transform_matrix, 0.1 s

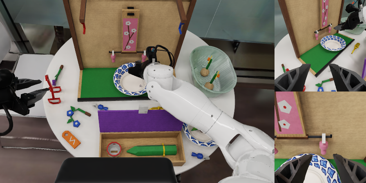R 591 -113 144, 86 1 -50, 2 -100 0, 32. L 401 231 254, 64 -61 -47, -69 -72 0, 30. Camera 3 -3 847, 53 -8 -84, -6 -100 6
right matrix: 0.503 0.015 0.864 0.591 0.006 -1.000 0.014 -0.113 0.864 -0.002 -0.503 0.144; gripper: 0.032
left matrix: 0.338 -0.693 0.638 0.401 -0.326 -0.721 -0.611 0.231 0.883 -0.001 -0.469 0.254; gripper: 0.030

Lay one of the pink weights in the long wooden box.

right matrix: 0.503 0.017 0.864 0.608 0.007 -1.000 0.016 -0.114 0.864 -0.002 -0.503 0.134; gripper: 0.033
left matrix: 0.338 -0.691 0.639 0.401 -0.326 -0.723 -0.610 0.231 0.883 -0.002 -0.470 0.254
